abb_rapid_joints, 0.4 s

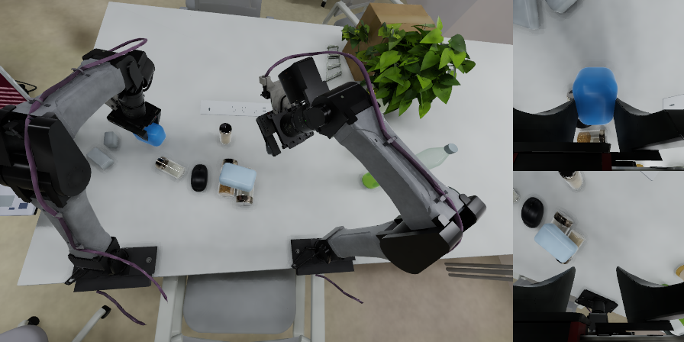R joints 30 89 88 -65 0 0, 282 -143 211, 35 22 -91, 50 -86 -1, 74. L joints -11 118 100 -72 -15 -77, 382 247 92, 5 25 -97, 92 -39 -5, 53. Camera 7 3 707, 36 -14 -92, -5 -99 14
T_ROB_R: MoveAbsJ [30.4,88.8,88.3,-65.2,-0.5,0.3], vmax, fine, tool0;
T_ROB_R: g_MoveTo 74.4;
T_ROB_L: MoveAbsJ [-10.6,118.1,99.8,-71.8,-14.7,-77.4], vmax, fine, tool0;
T_ROB_L: g_MoveTo 52.8;

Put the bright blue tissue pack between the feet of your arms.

T_ROB_R: g_MoveTo 74.5;
T_ROB_L: MoveAbsJ [-23.6,95.3,81.3,-68.8,-12.7,-56.7], vmax, fine, tool0;
T_ROB_L: g_MoveTo 34.4;
